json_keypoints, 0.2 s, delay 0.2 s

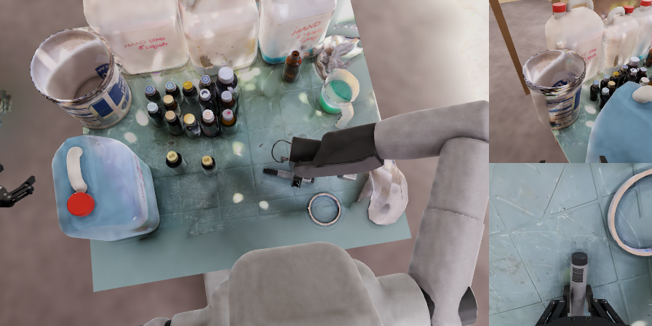R 316 -119 17, -1 0 -100, -94 35 1, 19. L 364 527 300, 71 -40 -59, -50 -87 -2, 70. Camera 121 63 1099, 23 -4 -97, -16 -99 0
{"right": {"points": [317.8, -118.5, 136.8, 334.6, -125.3, 16.6, 298.1, -111.9, 17.1]}, "left": {"points": [278.6, 574.6, 370.6, 341.1, 488.0, 299.6, 386.1, 566.4, 301.1]}}

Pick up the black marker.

{"right": {"points": [323.2, -116.5, 164.0, 328.3, -123.6, 43.9, 311.6, -112.6, 44.2]}, "left": {"points": [278.9, 574.5, 370.9, 341.3, 488.0, 299.8, 386.4, 566.3, 301.5]}}
